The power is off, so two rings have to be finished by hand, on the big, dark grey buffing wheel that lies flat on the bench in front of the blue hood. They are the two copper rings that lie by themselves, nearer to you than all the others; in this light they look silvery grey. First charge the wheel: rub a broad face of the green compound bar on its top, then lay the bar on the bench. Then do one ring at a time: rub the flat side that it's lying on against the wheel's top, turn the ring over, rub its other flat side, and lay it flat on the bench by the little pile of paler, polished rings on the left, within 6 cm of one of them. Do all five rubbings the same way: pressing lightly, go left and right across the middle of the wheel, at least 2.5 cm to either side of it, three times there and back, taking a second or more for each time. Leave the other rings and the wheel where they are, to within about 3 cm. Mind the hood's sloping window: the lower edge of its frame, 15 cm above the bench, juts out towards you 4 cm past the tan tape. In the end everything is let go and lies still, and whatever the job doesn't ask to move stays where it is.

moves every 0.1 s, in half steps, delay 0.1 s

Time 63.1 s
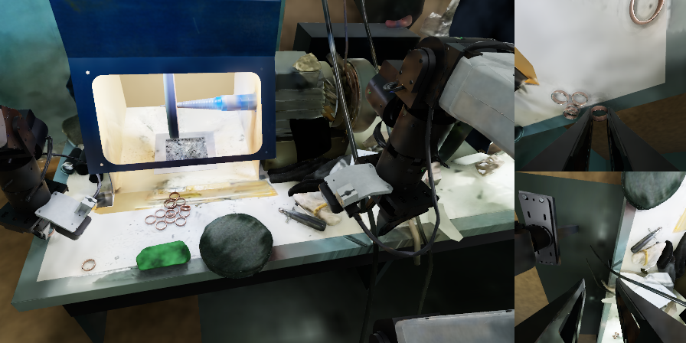C542 R554593325500600501468499595043 L409633342488599506481504402022

L513536473486498496500
L513536473486498496520
L512536476486498496520
L511530478489500497511
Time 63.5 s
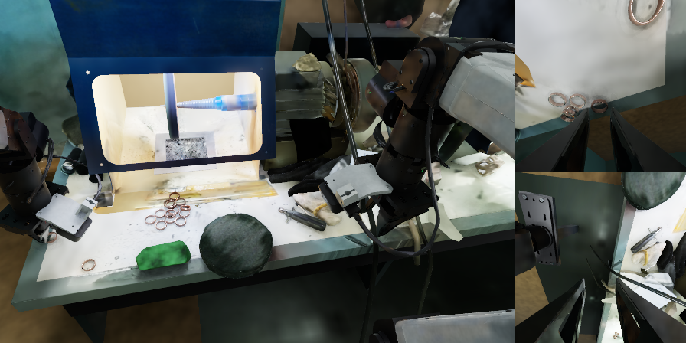C542 R554593325500600501468499595043 L409634341489599504482502402035

L507518487
L504506495
L503502501
hold
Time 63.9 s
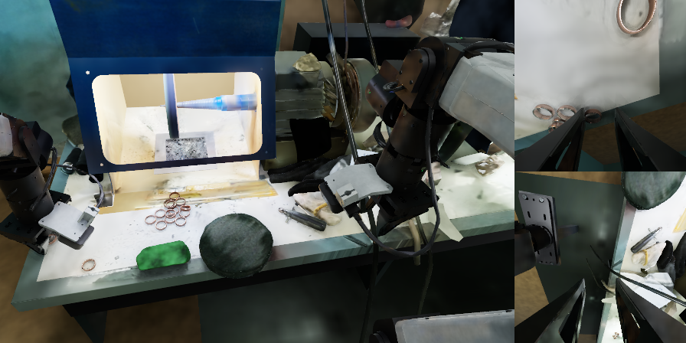C542 R554593325500600501468499595043 L410637339490599501482499402041

hold
L500496500
L500492500
L500478500
L501466502
L505452497
L506436499508504502500
L518430483514510506500
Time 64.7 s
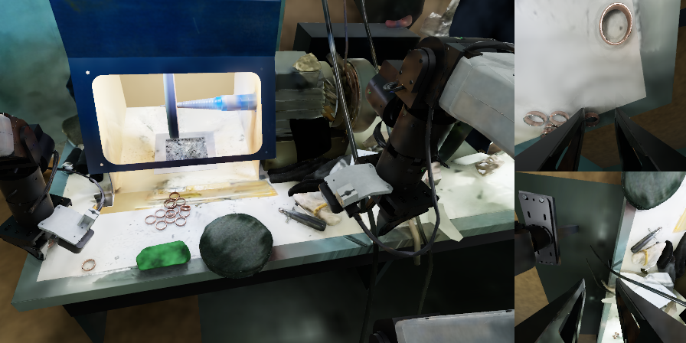C542 R554593325500600501468499595043 L411636335491599495481494402041

L528432463514516506500
L547454439508522507500
L555472430505528509500
L558492451502530508500
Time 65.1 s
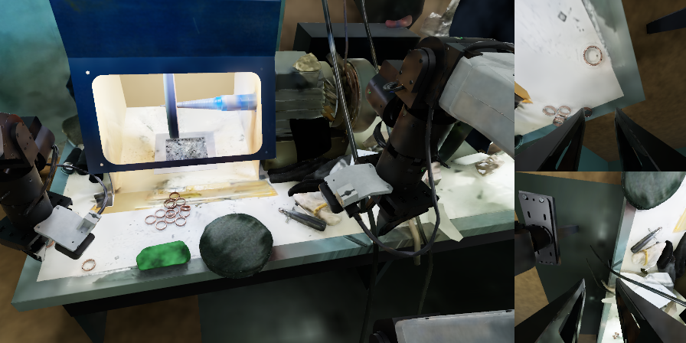C542 R554593325500600501468499595043 L418628329489599502474499403041

L554502473503530505500
L540510499503522505500
L531514515503512505500
L518508520505506504500
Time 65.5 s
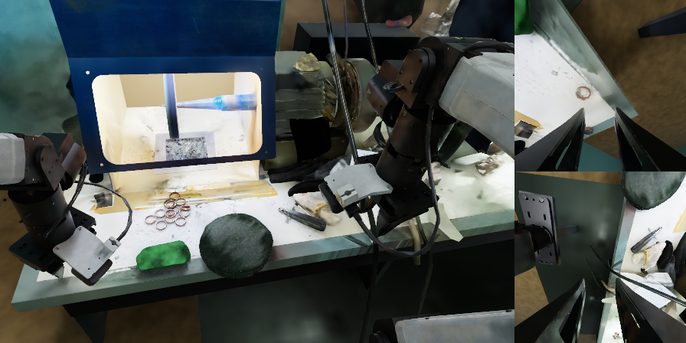C542 R554593325500600501468499595043 L428630324489599503460499408041

L508508514
L498500510
L495496507
L494494506
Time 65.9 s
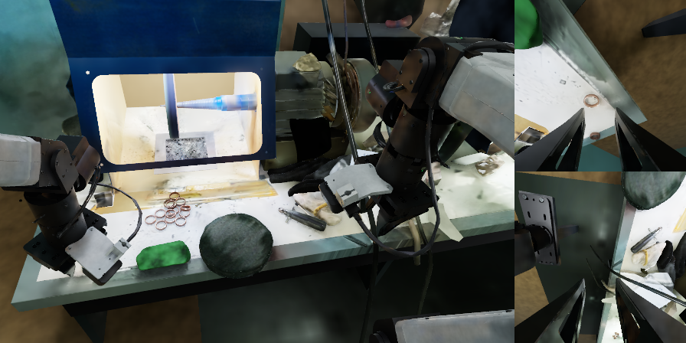C542 R554593325500600501468499595043 L431632326489599504458499409041

L494494506
L494494506
L494494506
L494494506
L496496505
L498496505
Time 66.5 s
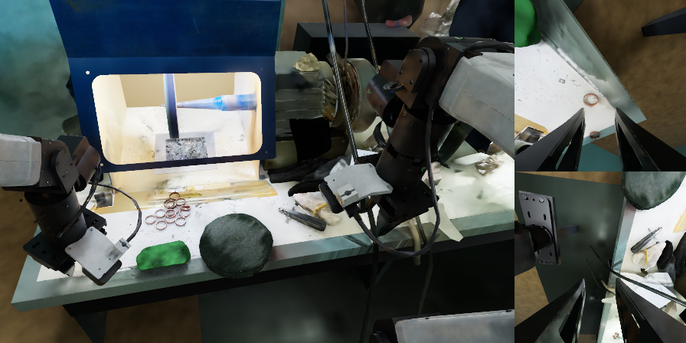C542 R554593325500600501468499595043 L430632326488599504458499409041

L498496505
L500496504
L500496504
L500496504
L500496504
L500496504
L500496504
L500496504
L500496504
L499496503
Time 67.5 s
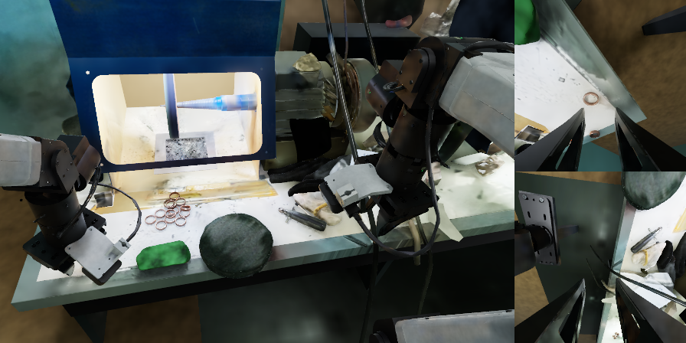C542 R554593325500600501468499595043 L430632326487599504458499409041

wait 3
L501500502
L503502505
L505508509
L507514512
L506524508
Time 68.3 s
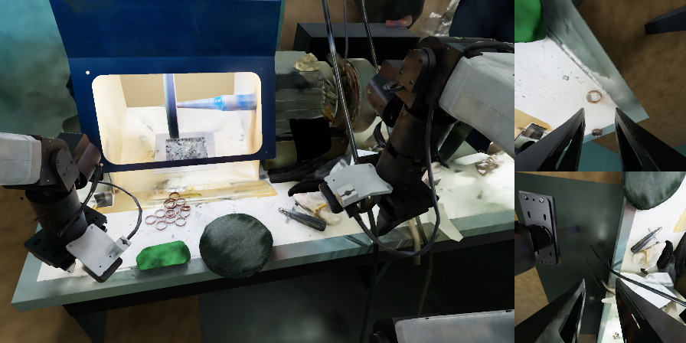C542 R554593325500600501468499595043 L430632328488599506458501409041

L505532502
L504532495494498501500
L504532486492498502500
L502530483491498500500
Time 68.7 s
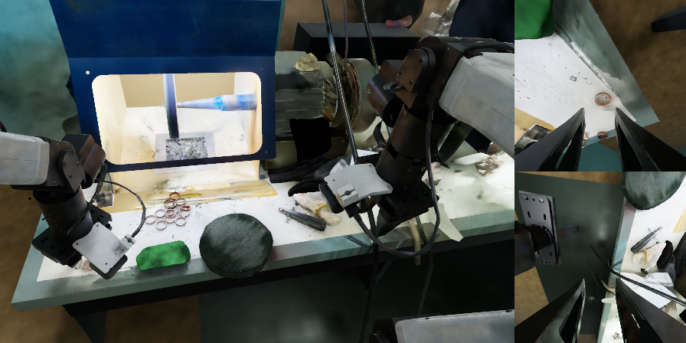C542 R554593325500600501468499595043 L431634330487599508458502409041

L501528481491498500500
L501526477491500500500
L501524477491500500500
L500524475489500501500
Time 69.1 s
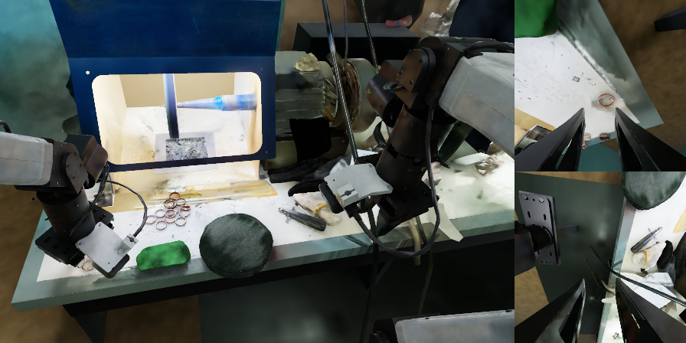C542 R554593325500600501468499595043 L431634331487599509458503409041

L501524472488500499500
L501524472488500499500
L501520477491500500500
L500514487
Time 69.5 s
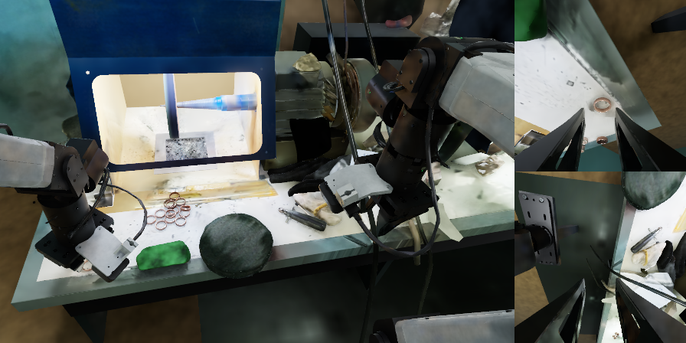C542 R554593325500600501468499595043 L431636329487599507458501409041

L499506494
hold
hold
hold
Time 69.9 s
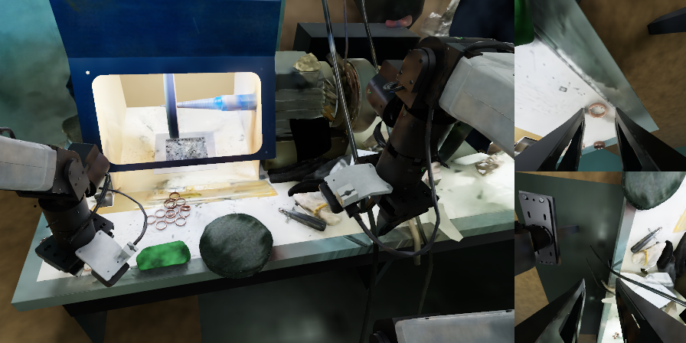C542 R554593325500600501468499595043 L431637328487599505458499409041

L500500500500500500495
L500500500500500500495
L500500500500500500494
L500500500500500500494
L500500500500500500494
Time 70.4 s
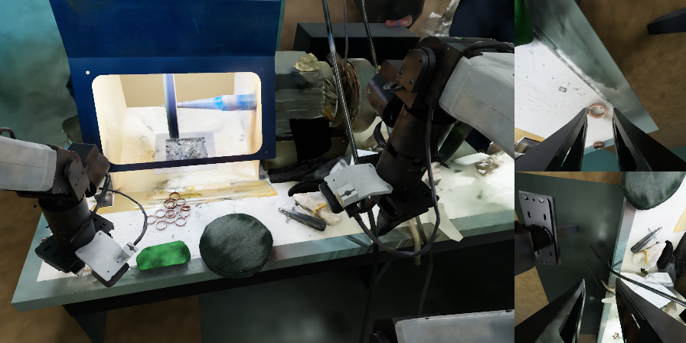C542 R554593325500600501468499595043 L431637328487599505458499409034

L500500500500500500494
L500500500500500500494
L500500500500500500494
L500500500500500500494
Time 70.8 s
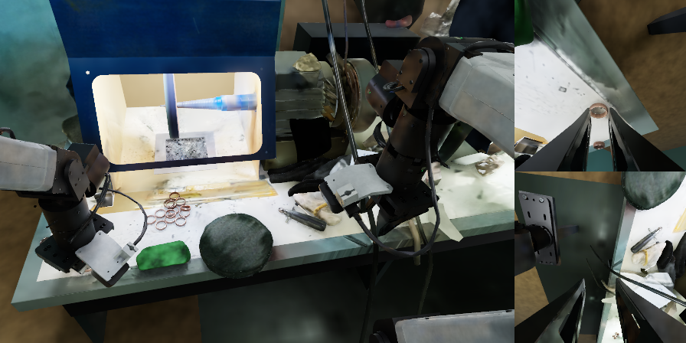C542 R554593325500600501468499595043 L431637328487599505458499409025

L500500500500500500494
L500500500500500500494
L500500500500500500495
L500500500500500500495
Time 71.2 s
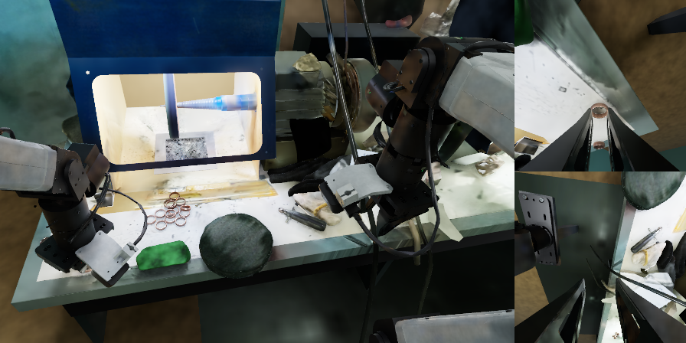C542 R554593325500600501468499595043 L431637328487599505458499409022

L500490500500500500507
L502482499
L507456501
L512430505
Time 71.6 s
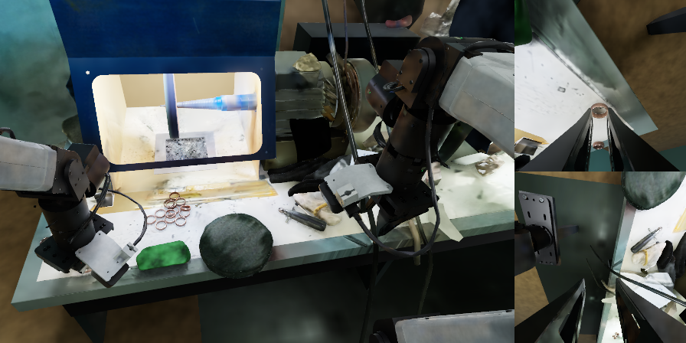C542 R554593325500600501468499595043 L431637326487599502458497409022

L536412529511504499500
L558408544517508498500
L592430544515512499500
L610450541512514498500
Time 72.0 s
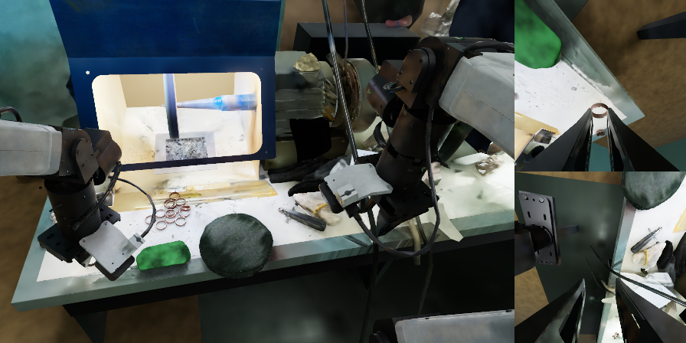C542 R554593325500600501468499595043 L438628327486599501454495412022

L626464541510514497500
L629474538505512497500
L631478537504512498500
L631476537505512497500
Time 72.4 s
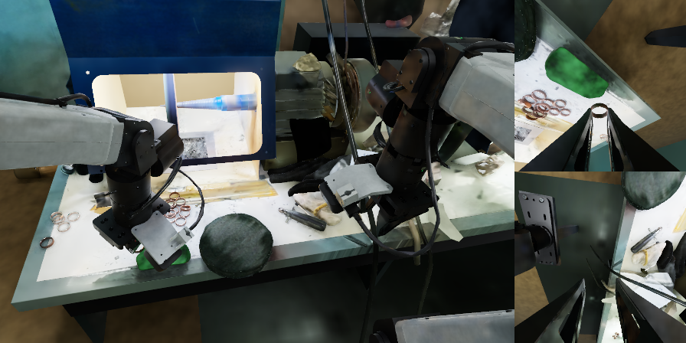C542 R554593325500600501468499595043 L459624332487599505443497418022

L633476537505512497500
L633476536505514497500
L631482537505514497500
L625486535505514497500
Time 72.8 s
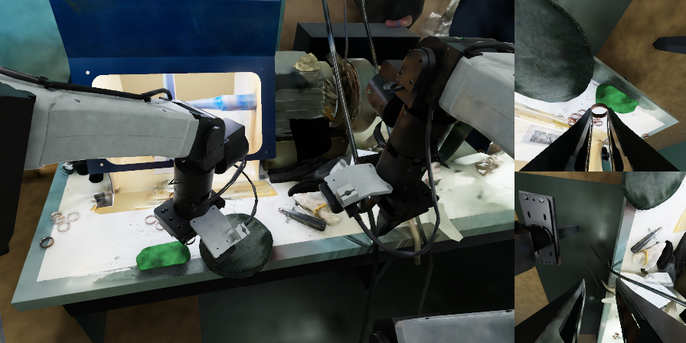C542 R554593325500600501468499595043 L481623336487599507434497425022

L604500533505510497500
L583514533504508498500
L552528529
L534538525
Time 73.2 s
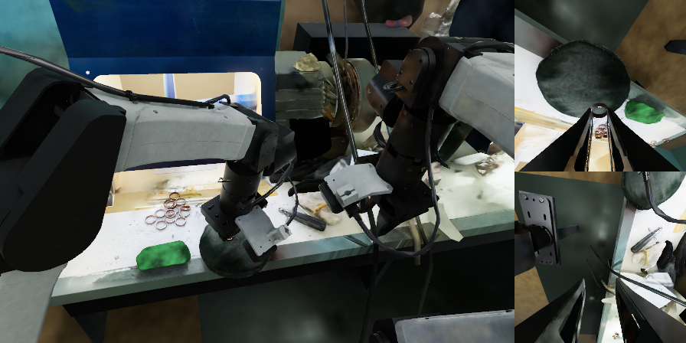C542 R554593325500600501468499595043 L497626340488599508429497430022

L519534519
L518524517504500495500
L511512512
L505508504
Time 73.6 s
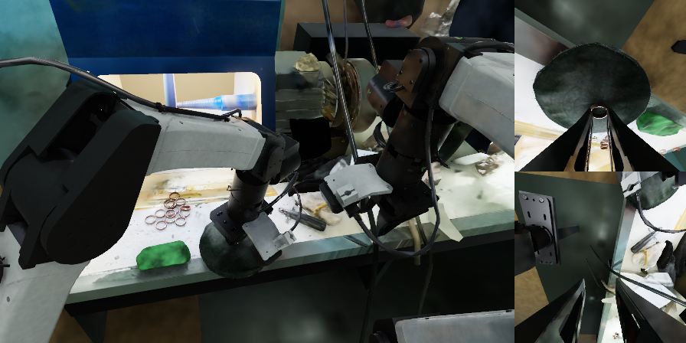C542 R554593325500600501468499595043 L500632343489599509429498430022

L502506499
L499506498
L500506500
L499506498
L500504500
L499504498
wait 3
L470500495492494506500
L442496490483488511500
L432494487480486513500
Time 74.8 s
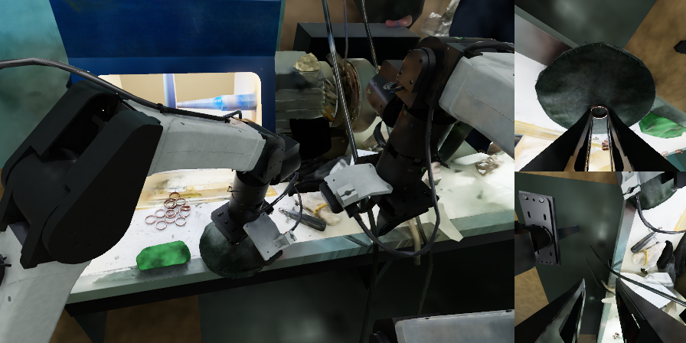C542 R554593325500600501468499595043 L500632343488599508429498430022

L425494488480484513500
L470496503495492503500
L515498510506502494500
L562498514518510486500
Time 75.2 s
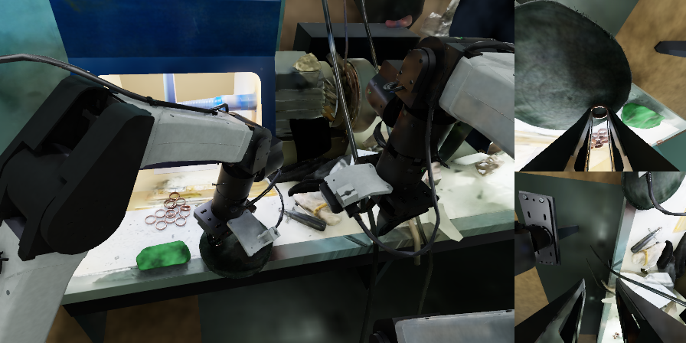C542 R554593325500600501468499595044 L491632341482598500434487426022

L598496518527518479500
L618494512530522475500
L623490505526522472500
L590492495513516477500
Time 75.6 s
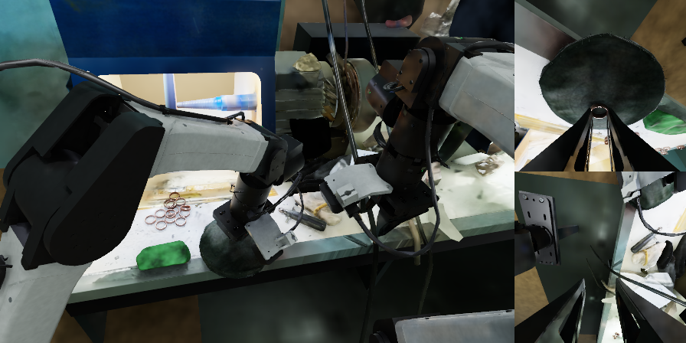C542 R554593325500600501468499595044 L503632346489598517427504432022

L552496488500510484500
L484500488487496498500
L442502490479488507500
L406502485470482516500
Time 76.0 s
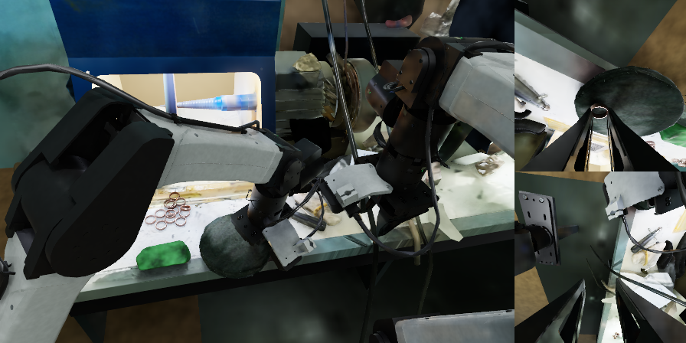C542 R554593325500600501468499595044 L510632344495598520424510435022

L379498486466476521500
L390498489469476519500
L412496493478480514500
L470496503495492503500
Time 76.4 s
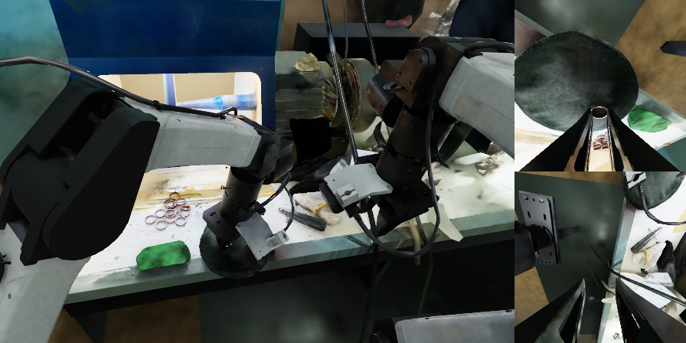C542 R554593325500600501468499595044 L494632341483599502432489428022

L515498508506502494500
L562498514518512486500
L597496516527518479500
L618494512530522475500
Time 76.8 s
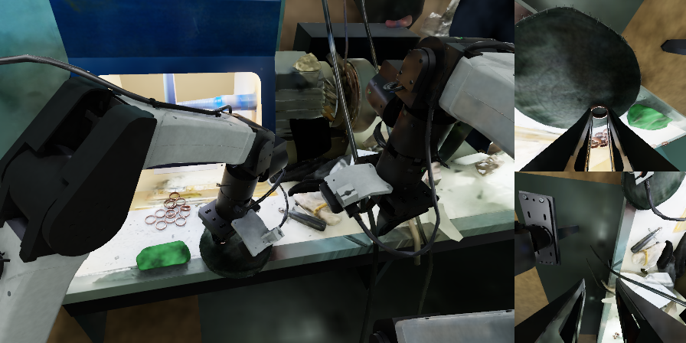C542 R554593325500600501468499595044 L495632343484598506431493427022

L624490502525522471500
L591492492512516476500
L553496485500510484500
L487500484486498499500
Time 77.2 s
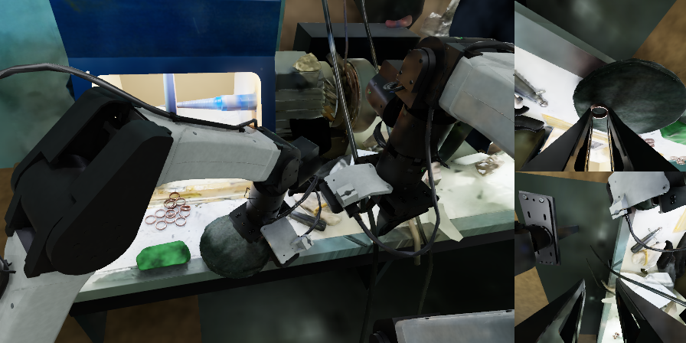C542 R554593325500600501468499595044 L510631346495597523425511435022

L442502488479488507500
L407502484470482516500
L381498485466476521500
L388498485469476519500
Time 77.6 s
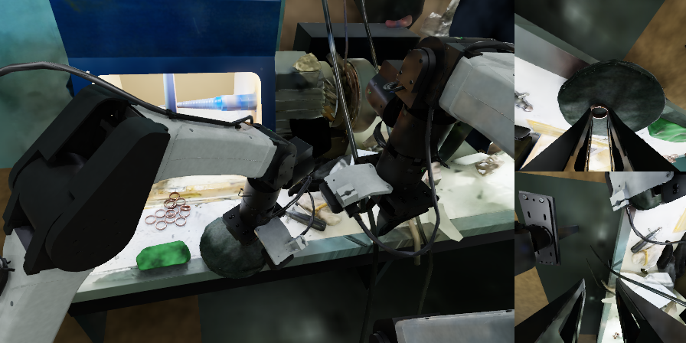C542 R554593325500600501468499595044 L503632342489599511427500432022

L418496494479480511500
L477498499494494501500
L518498504503502494500
L565498511517512484500
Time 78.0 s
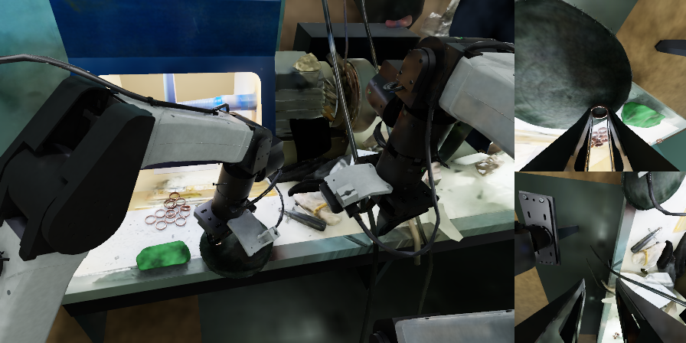C542 R554593325500600501468499595044 L491632342481598501434487426022

L601498514526518477500
L618494509527522474500
L621492501523522472500
L589492493512516476500
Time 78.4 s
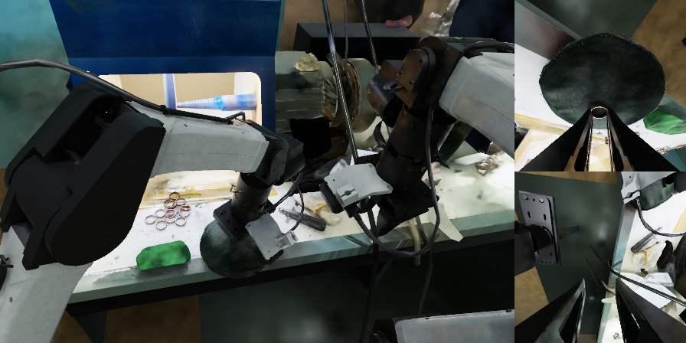C542 R554593325500600501468499595044 L503632346489598517427504432022

L554496487502510483500
L486500482486498499500
L441504486478488510500
L404502481470482516500
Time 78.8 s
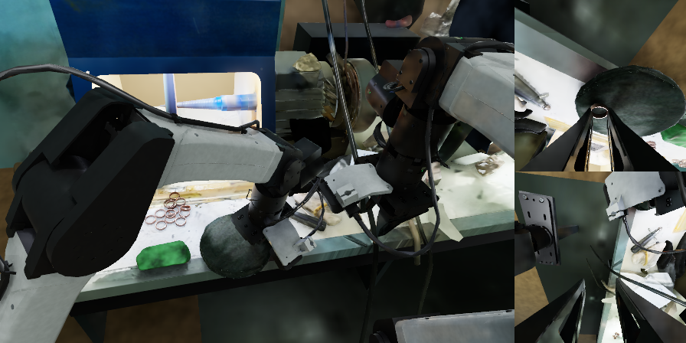C542 R554593325500600501468499595044 L510632345495598521424510435022

L378500484465476519500
L389498487469476519500
L408496490476480515500
L463496499492492506500
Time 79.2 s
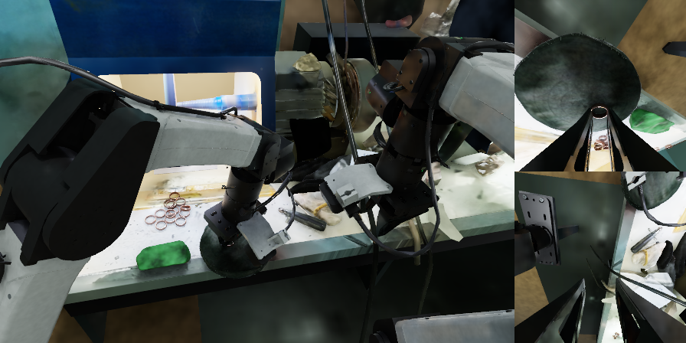C542 R554593325500600501468499595044 L494632341484599502432490428022

L514498509506502494500
L545498512515508490500
L563498512518512486500
L551496507512510489500
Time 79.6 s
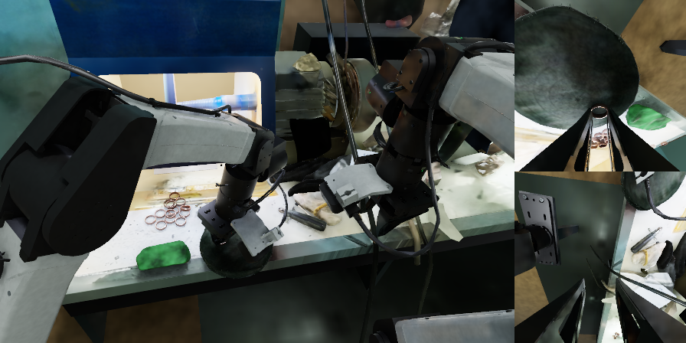C542 R554593325500600501468499595044 L494632343483598504432492427022

L534496500504506491500
L521498498500504491520
L517496498501502493520
L512496496499502494512
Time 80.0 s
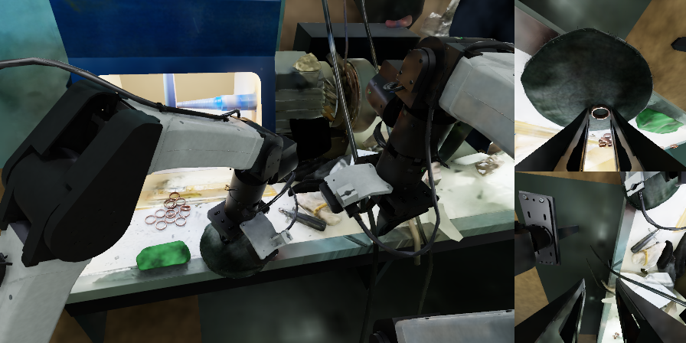C542 R554593325500600501468499595044 L498632344485599509430496429035

L512496496499502494500
L510496497
L507496496
L505496497
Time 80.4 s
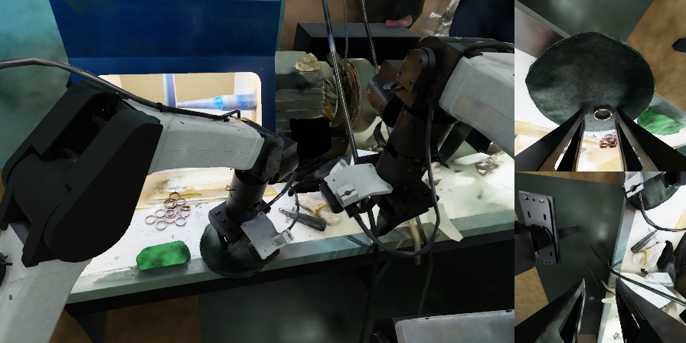C542 R554593325500600501468499595044 L499632344487599509430497429042

L504496495
L503496496
L501496497
L501496497
L499496498
L500494500
L500494500
L500494500
L500494500
L500494500
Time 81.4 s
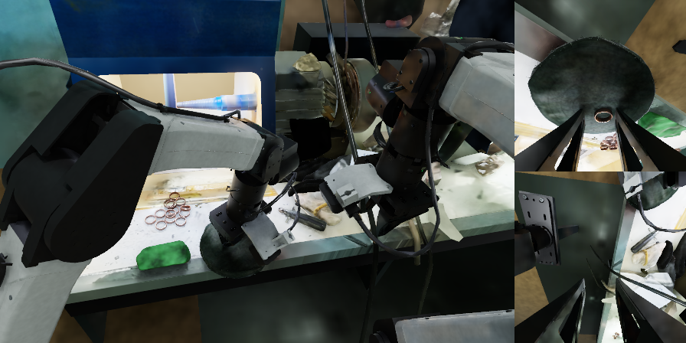C542 R554593325500600501468499595044 L499633343488599509429498429042

L500496500
L499496503
L497498504
L497498504
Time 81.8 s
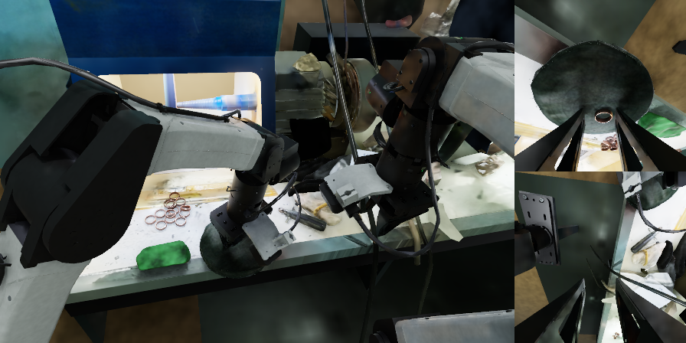C542 R554593325500600501468499595044 L500632343489599508429498430042

L497498504
L496492502
L495486503
L494472501
L491458500
L489446501505496493500
L487438505508494485500
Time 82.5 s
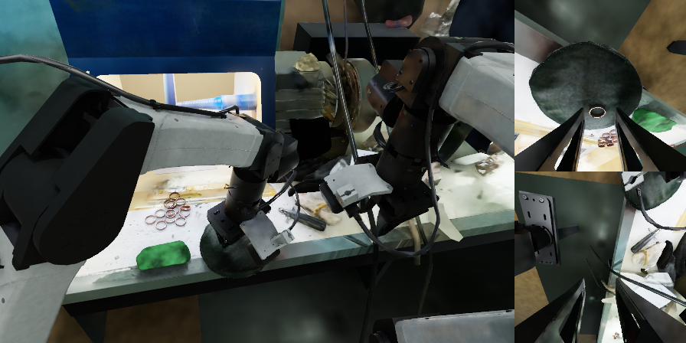C542 R554593325500600501468499595044 L499629341488599507429497430042

L472440503509490466500
L458450498509486452500
L442460497509482436500
L438466490508480426500
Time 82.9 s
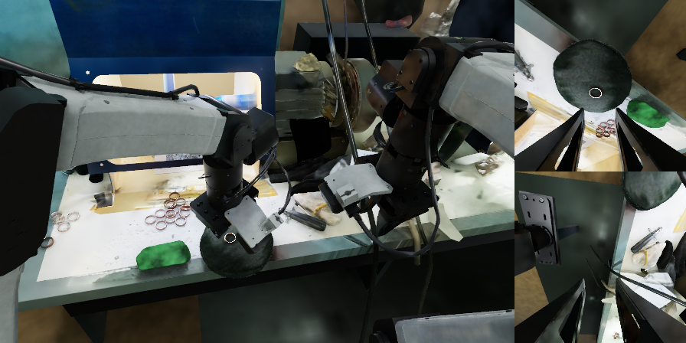C542 R554593325500600501468499595044 L495619341507599515434516427042

R493502504500496500500 L440470482507486419500
R485506506500492500500 L446470479508490417500
R462514514502484499500 L454470477515500417500
R444524519503476496500 L459468474524508417500
